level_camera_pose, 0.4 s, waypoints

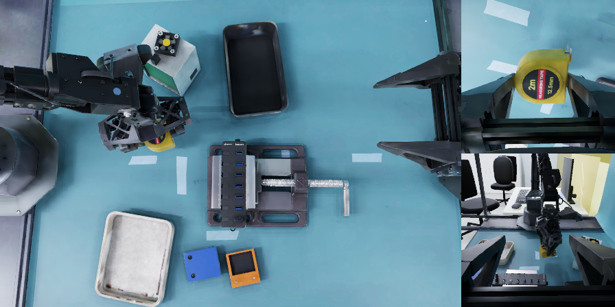R 184 484 155, -100 -3 0, 0 -3 100, 70. L -164 736 198, -1 100 1, 95 1 30, 54. Camera 806, -3 98 22, 100 3 0
R546621289400497500500497600070 L459684299499600501595501530054

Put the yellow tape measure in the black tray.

L490679327500600500599500517033
